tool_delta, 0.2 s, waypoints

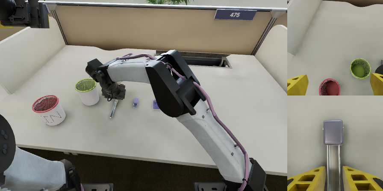R -126 485 500, 2 86 52, 99 4 -10, 20. L -316 130 410, -19 64 74, 98 8 18, 75. Camera 505, 0 70 72, 100 0 0

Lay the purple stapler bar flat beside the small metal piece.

R499503507498500500494 L500501501500501500501
